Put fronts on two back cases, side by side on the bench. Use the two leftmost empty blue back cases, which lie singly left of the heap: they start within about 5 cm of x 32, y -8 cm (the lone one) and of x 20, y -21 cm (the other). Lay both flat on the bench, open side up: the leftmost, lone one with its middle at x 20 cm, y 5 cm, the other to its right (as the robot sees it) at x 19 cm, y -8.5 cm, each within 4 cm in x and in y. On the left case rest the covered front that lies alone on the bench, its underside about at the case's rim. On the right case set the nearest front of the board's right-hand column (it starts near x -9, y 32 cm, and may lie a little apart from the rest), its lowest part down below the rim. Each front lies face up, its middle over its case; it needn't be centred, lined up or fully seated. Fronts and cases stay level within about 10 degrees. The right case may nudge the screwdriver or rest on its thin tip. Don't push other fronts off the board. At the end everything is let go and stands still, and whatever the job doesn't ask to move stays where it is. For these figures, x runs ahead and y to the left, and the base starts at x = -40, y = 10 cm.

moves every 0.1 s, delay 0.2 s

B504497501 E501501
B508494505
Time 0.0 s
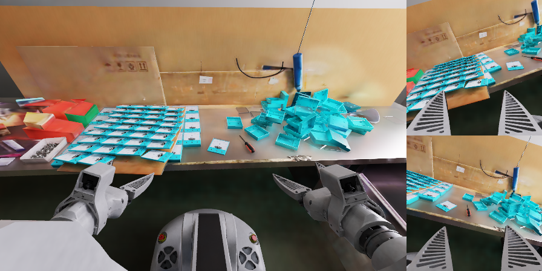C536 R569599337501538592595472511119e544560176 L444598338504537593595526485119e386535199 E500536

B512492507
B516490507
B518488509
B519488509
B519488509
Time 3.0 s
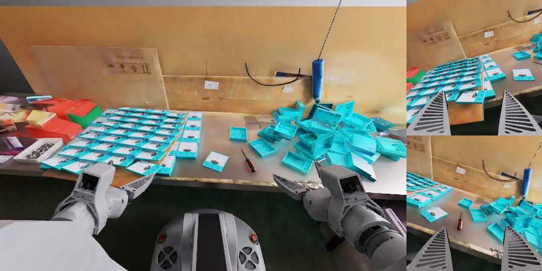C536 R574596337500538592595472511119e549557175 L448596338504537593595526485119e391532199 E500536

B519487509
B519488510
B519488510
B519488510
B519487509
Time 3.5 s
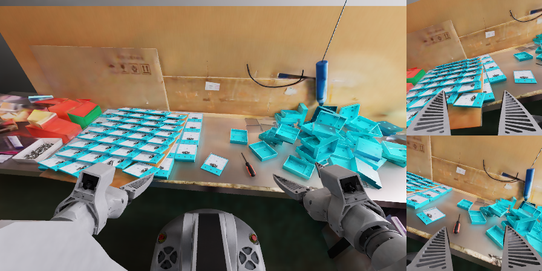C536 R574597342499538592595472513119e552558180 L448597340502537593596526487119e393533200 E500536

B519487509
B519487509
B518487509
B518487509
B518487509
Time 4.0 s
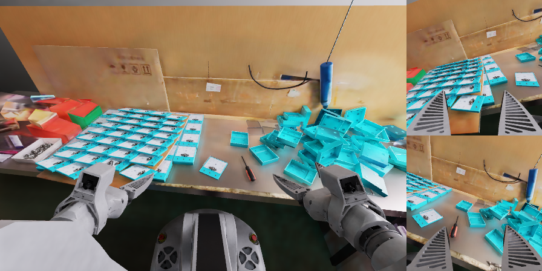C536 R571598341499538592595472512119e548559179 L446598340503537593595526486119e390534200 E500536

B518487509
B519488509
B519488509
B519488509
B519487509
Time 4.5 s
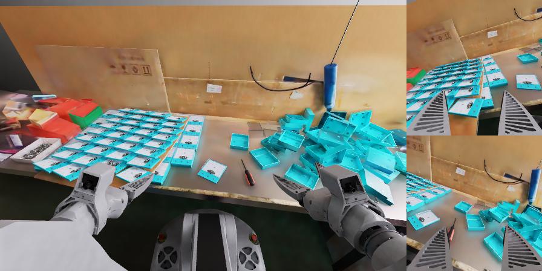C536 R572597339500538592595472511119e547558177 L446597339504537593595526485119e389534200 E500536

B519487509
B519487510
B519487510
B518487509
B518487509
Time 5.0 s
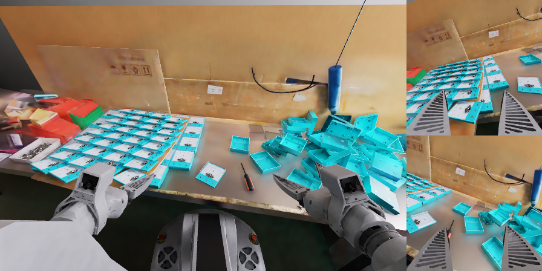C536 R570602341500538592595472511119e545563179 L445601342504537593595526485119e387538203 E500536

B518487509
B518487509
B519488509
B519488509
B519488510
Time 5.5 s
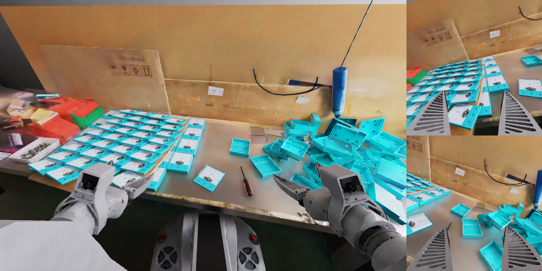C536 R570597340500538592595472511119e545558178 L445597340504538593595526485119e387533201 E500536

B519487510
B518487509
B518487509
B518487509
B518487509
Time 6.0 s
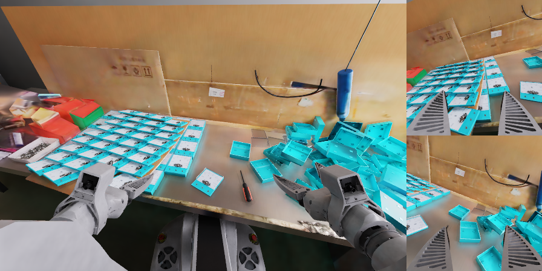C536 R571596338501538592595472511119e546557176 L446596339504538593595526485119e388533200 E500536

B519487509
B519487509
B519487509
B514490507
B510493504
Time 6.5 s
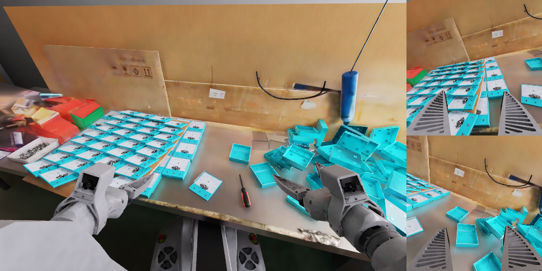C536 R572599337500538592595472512119e548560175 L447598337504537593595526486119e390535198 E500536

B506495502
hold
hold
hold
hold
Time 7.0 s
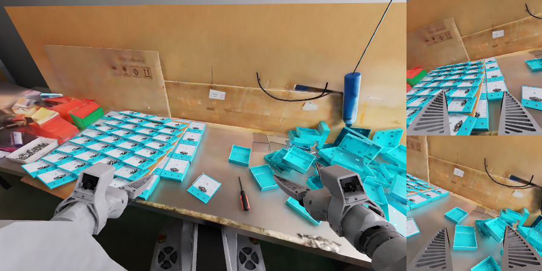C537 R571599338499538592595472513119e550563178 L445599337502538593596526487119e390535196 E500536

R496505510497494500460
R491511519495489500460
R488510529494485500460
R487511532493483500460
R488509535494483499466
R488509534494483499489
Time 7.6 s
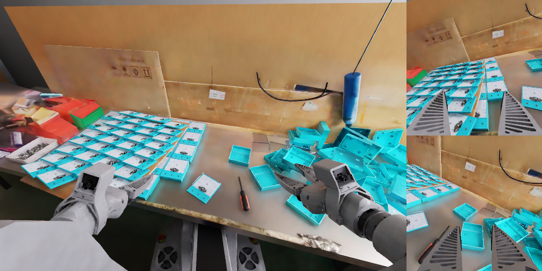C537 R566606346481548586591475534043e562579192 L445599336502537593596526487119e390535196 E500536

R489510533494483499500
R490510533494483499500
R491510533493483499500
R492510533493483498500
R490511533493482498500
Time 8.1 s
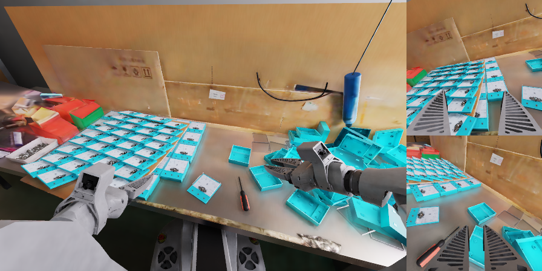C537 R559614360457558569576482563030e587594224 L445599336502537593596526487119e390535196 E500536

R490510532493482499500
R492509533494483499500e538478563
R493508533494484499500e535473560
R503503524497491497500
R503499522498492498500
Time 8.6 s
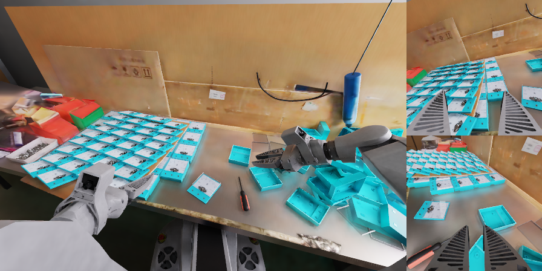C537 R551623372439567543552493585030e603589254 L445599336502537593596526487119e390535196 E500536

R494505517497490500500
R496502520498491500500e513478535
R497499518498493500500e514477529
R506497514500498498500
R502495511500498499500
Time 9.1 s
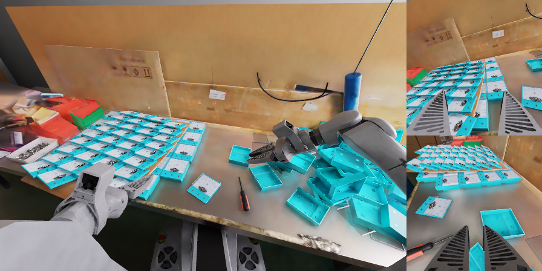C537 R549627379435570529539498592030e608581270 L445599336502538593596526487119e390535196 E500536

R497501507499496500500
R498500509499496500500e507486516
R498500508499497500500e509484513
R504497510
R501497509500498500500
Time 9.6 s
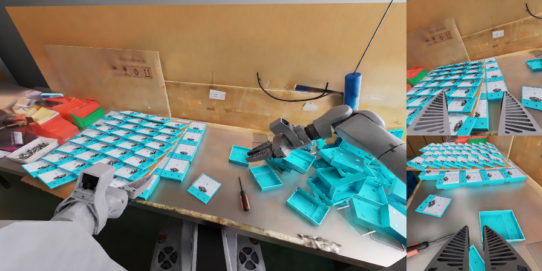C537 R548628382434571524534500594030e610576278 L445599336502537593596526487119e390535196 E500536

R498500506499497500500
R498500506e504489511
R498499504e506490506
R504496505
R501497502
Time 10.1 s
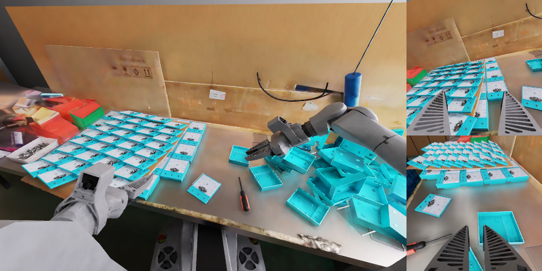C537 R548628385433571521531501595030e611573282 L445599336502537593596526487119e390535196 E500536

hold
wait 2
R495508503
R490516505
R488520505
R489517505
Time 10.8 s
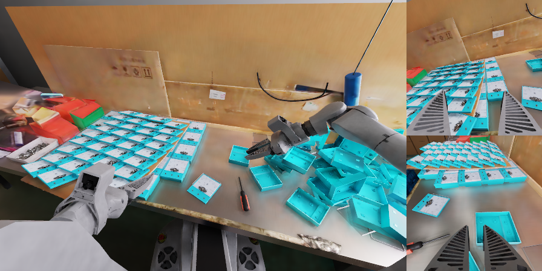C537 R547630386433571522531501595030e611572283 L445599336502537593596526487119e390535196 E500536

R491515504e498498505
R492512503e500496505
R498504505
R498504503
R496505502
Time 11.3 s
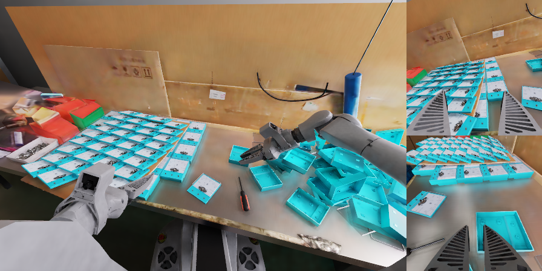C537 R542637388433571522531500595030e608574284 L445599336502537593596526487119e390535196 E500536

R496506501
R497506501
R498506501e502496503
R498506501e502495503
R500502504
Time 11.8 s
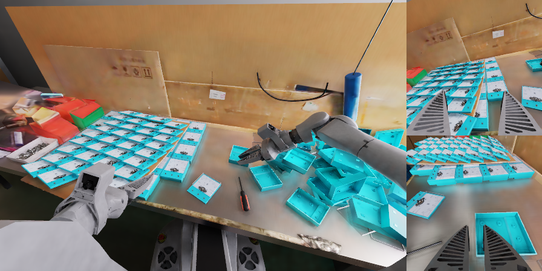C537 R540640387433571521531501595030e608574285 L445599336502538593596526487119e390535196 E500536

R499501502
hold
hold
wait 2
R500501500500499500469
R500501500500499500469
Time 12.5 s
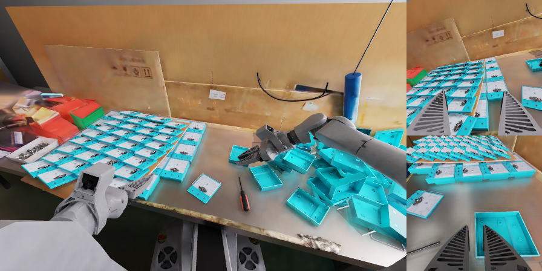C537 R540640388433571522531500595030e608573285 L445599336502537593596526487119e390535196 E500536

R500500500500499500487
hold
hold
hold
R501490500
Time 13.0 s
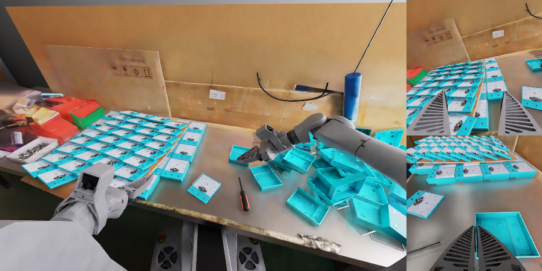C537 R540640389433571521530500595003e608573286 L445599336502537593596526487119e390535196 E500536

R500479500
R491470499500502500498
R481466498500504500498
R472479494500504500498
R467493492500504500498
R466499490499503501498
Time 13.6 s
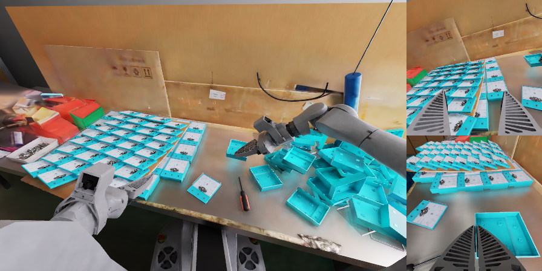C537 R533629388434571524533499594003e609572286 L445599336502537593596526487119e390535196 E500536

R464499490499503501498
R463499491499503501498
R463499491499503501498
R464500491500503501498
R462502490499503501498
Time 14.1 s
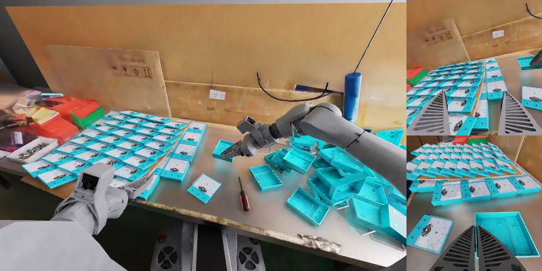C537 R516628384436572528539499592003e605576286 L445599337502537593596526487119e390535196 E500536

R464503489499503501498
R477502492
R487511492
R492518495499501501498
R492520496e490511492
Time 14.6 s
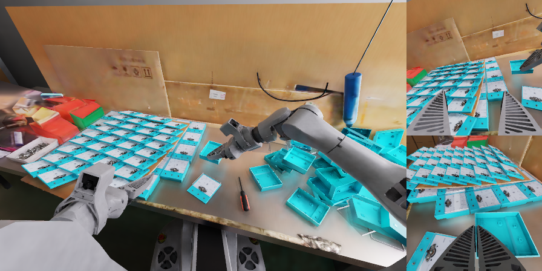C537 R503629381436571530542499591003e598581286 L445599337502537593596526487119e390535196 E500536

R493517497
R495510497499501500498
R498508498
R500510498
R500510498
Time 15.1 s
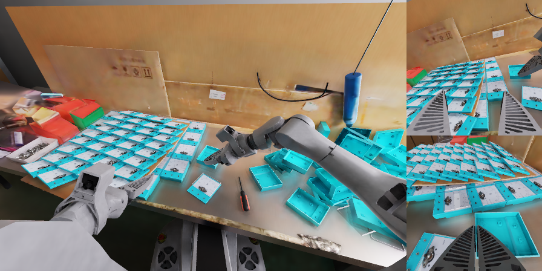C537 R501635381437571531543499590003e595584284 L445599337502538593596526487119e390535196 E500536

R501508499
R500508499
R501508499
R501508499
R501507499
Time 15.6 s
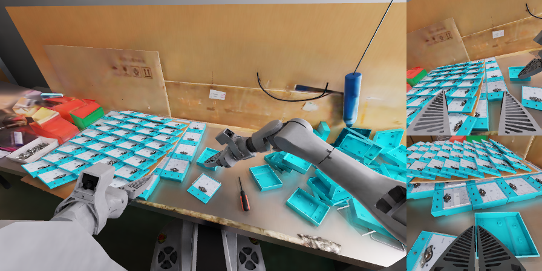C537 R501638380437571531543500590003e595584283 L445599337502538593596526487119e390535196 E500536

R500505499
R500503499
R500502499
R501502499
R501502499
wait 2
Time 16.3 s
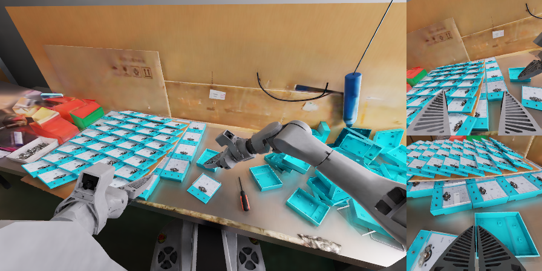C537 R501640380437571531543500590003e594585282 L445599337502538593596526487119e390535196 E500536

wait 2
R500500500500500500530
R500500501500500500530
R500488501500500500522
R500475500
R514469495501506501500
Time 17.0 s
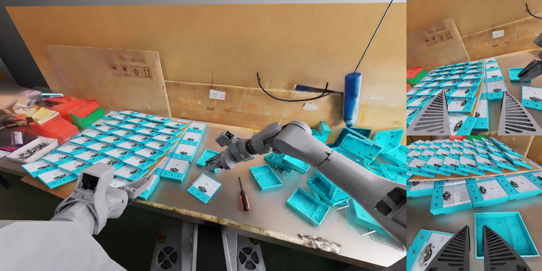C537 R501640380437571531544500590030e595585281 L445599337502538593596526487119e390535196 E500536

R528471489502512502500
R534491478500515502500
R532504474500514502500
R525509475499511502500
R524508476499511502500
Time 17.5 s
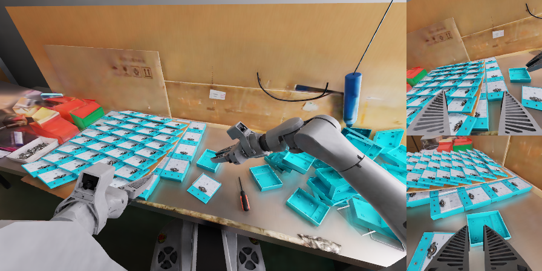C537 R514627378443568546561497579031e598588271 L445599337502538593596526487119e390535196 E500536

R528505478500514502500
R523507478499512502500
R521508477499511503500
R527504480501513503500e496504453
R523504481500512503500e496501458
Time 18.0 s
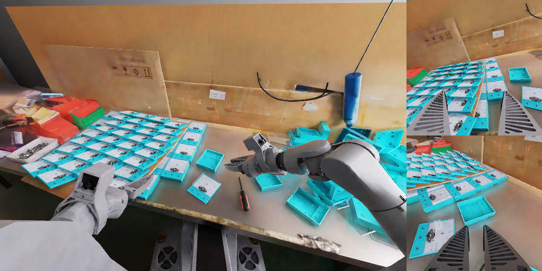C537 R529628370453565559577497564031e597593249 L445599336502538593596526487119e390535196 E500536

R524504480500512503500
R528502482501514503500
R524504482501512502500
R522503484501511502500
R522502487501510502500
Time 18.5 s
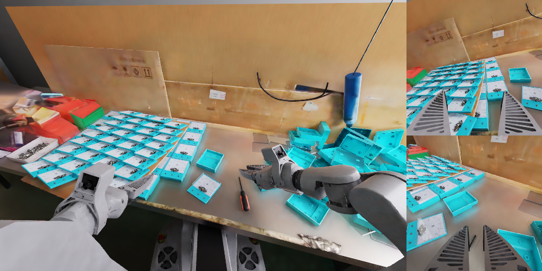C537 R543629363465562570589498545031e593594229 L445599336502538593596526487119e390535196 E500536

R519502489500509502500e494494474
R516501491500507501500e496494480
R510500493501504501500
R509500495501504501500
R509500496500504501500
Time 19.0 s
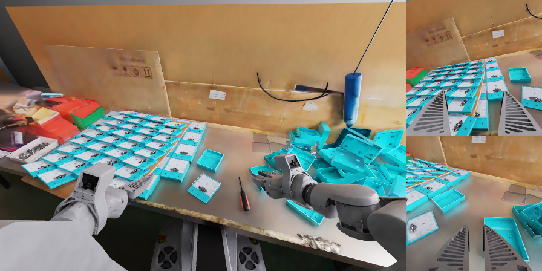C537 R551629358474560575594499533031e589592217 L445599336502538593596526487119e390535196 E500536

R509500497500504500500
R507500497
R506500497500502501500
R506499498501502501500
R505499498501502501500
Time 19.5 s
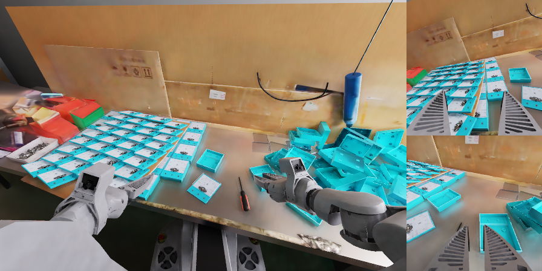C537 R555629357478560577596500528031e587591213 L445599336502538593596526487119e390535196 E500536

R505500498500502500500
R504499499
R503500500
R503500500
R503500500
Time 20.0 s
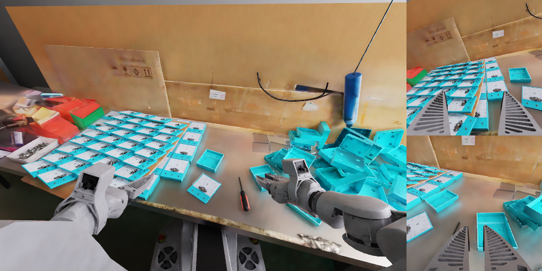C537 R556629356479559578597500526031e586590211 L445599336502538593596526487119e390535196 E500536

hold
hold
R500508506500501500500
R499516512
R496516516
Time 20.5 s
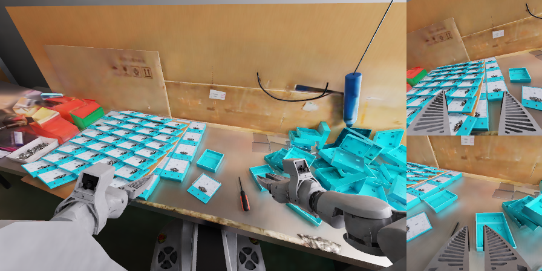C537 R557630356480560578597500525031e586591211 L445599336502538593596526487119e390535196 E500536

R497512516
R497509514
R498507512
R498504509
R497503507
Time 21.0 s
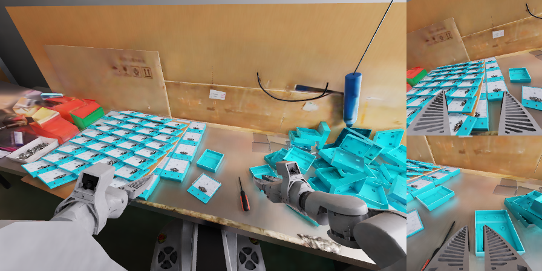C537 R556638362480560578597500525031e586592215 L445599336502538593596526487119e390535196 E500536

R497502507
R497502507
R497502506
R498502506
R498502506
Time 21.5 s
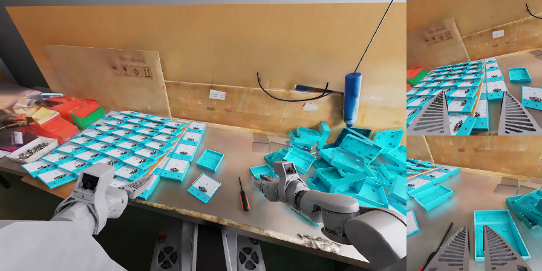C537 R555640364480560578597500525031e585593217 L445599336502538593596526487119e390535196 E500536

R497501506
R497500504
R498498503
R498498502
R498498502
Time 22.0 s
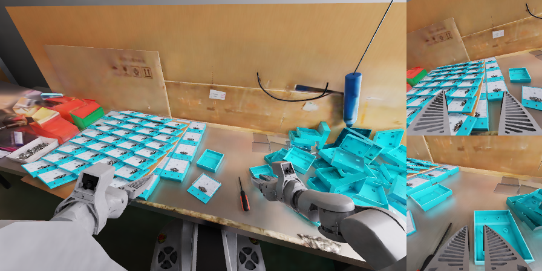C537 R555641365480560578597500525031e585594218 L445599336502538593596526487119e390535196 E500536

R498498502
R498499501
hold
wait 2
R500500500500501500469
R500500500500501500469
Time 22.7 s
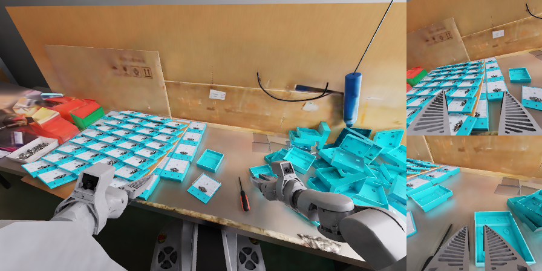C537 R555641366480559578597500525031e585594218 L445599336502538593596526487119e390535196 E500536

R500500500500500501487
hold
hold
hold
R498488501500499500498
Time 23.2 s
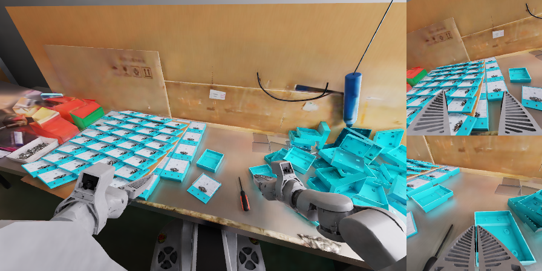C537 R554641366480559578597500525002e585594219 L445599336502538593596526487119e390535196 E500536

R495477502500497500498
R488475506501490500498
R481480507500483500498
R481488508500481499498
R483493509501481499498
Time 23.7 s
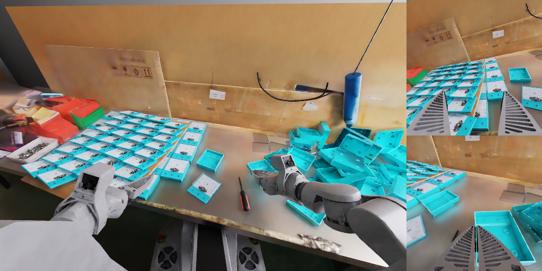C537 R549633367469559575593501537002e591593224 L445599336502538593596526487119e390535196 E500536

R483496510501481499498
R482497509501480499498
R481498508500480500498
R483499509501481499498
R487505510501484499498
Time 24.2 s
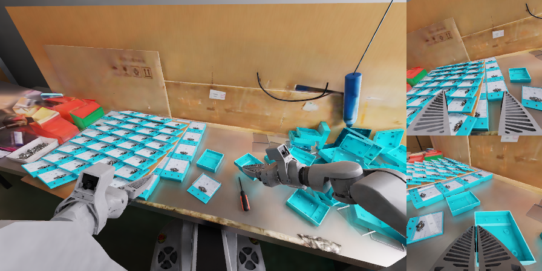C537 R539632369446559559575502566002e605588238 L445599336502538593596526487119e390535196 E500536

R492509509501487499498
R495508508501490499498
R497503506501494500498
R499504504
R500507501
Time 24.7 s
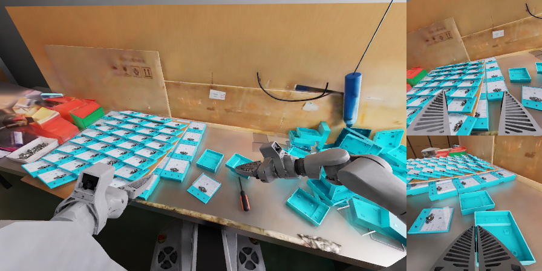C537 R534635372435559547559501580002e611585249 L445599336502538593596526487119e390535196 E500536

R499508499
R498506499
R498506499
R498506499
R498506499
